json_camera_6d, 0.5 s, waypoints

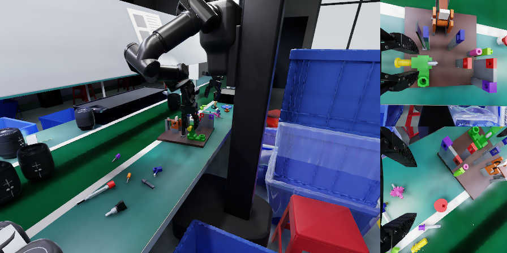R 149 -192 1451, -27 94 22, -49 -33 80, 105. L 5 0 1124, 8 80 60, 94 14 -30, 42. Camera 533, 0 -92 -38
{"right": {"position": [0.149, -0.192, 1.451], "rotation": [-0.827, -0.107, -0.552, -0.494, -0.331, 0.804], "gripper": 0.105}, "left": {"position": [0.005, 0.000, 1.124], "rotation": [0.322, -0.588, 0.742, 0.944, 0.137, -0.301], "gripper": 0.042}}

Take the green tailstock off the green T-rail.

{"right": {"position": [0.149, -0.192, 1.451], "rotation": [-0.829, -0.108, -0.549, -0.491, -0.331, 0.806], "gripper": 0.105}, "left": {"position": [0.009, 0.029, 1.145], "rotation": [0.316, -0.591, 0.742, 0.946, 0.138, -0.293], "gripper": 0.044}}
